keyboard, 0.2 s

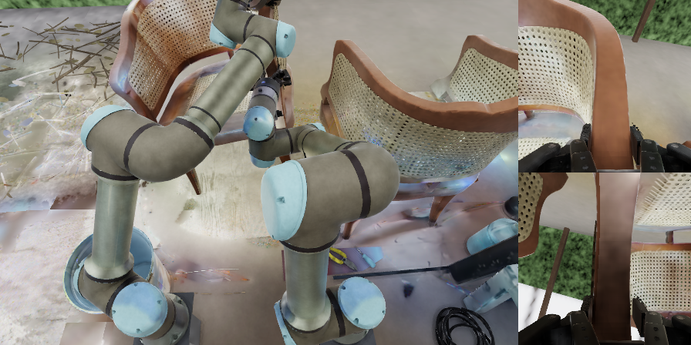R 30 607 814, 13 19 97, -97 23 9, 46. L 14 493 995, 27 61 75, 96 -23 -16, 43. Camera 992, -1 83 56, 100 2 0

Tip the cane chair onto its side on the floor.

R> a2 r1 w1 x40 L> a2 r1 w1 x40
